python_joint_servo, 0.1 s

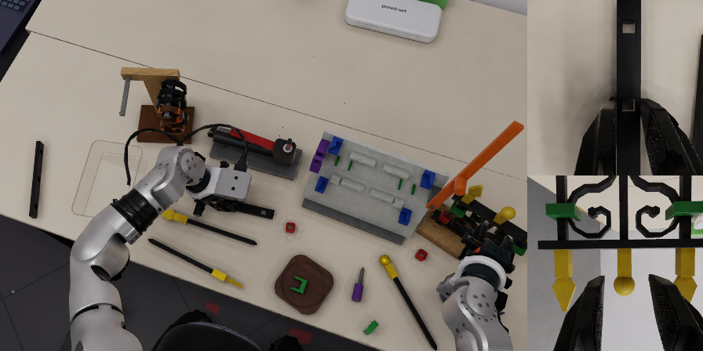R joints -67 -96 64 -13 -64 -13 38, 368 -310 174, 83 -26 -50, 30 95 0, 33. L joints -57 44 -42 24 -5 25 -73, 327 115 15, 4 -50 -87, -100 -10 1, 18. Camera 75 -34 922, 34 12 -93, 32 -95 0
right.servo_j([-1.164, -1.673, 1.120, -0.222, -1.110, -0.223, 0.668])
right.gripper.move(0.033)
left.servo_j([-0.990, 0.760, -0.734, 0.414, -0.093, 0.430, -1.281])
left.gripper.move(0.018)

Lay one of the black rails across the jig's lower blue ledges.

right.servo_j([-1.077, -1.710, 1.140, -0.318, -1.083, -0.119, 0.592])
right.gripper.move(0.034)
left.servo_j([-1.016, 0.794, -0.720, 0.345, -0.115, 0.495, -1.316])
left.gripper.move(0.003)
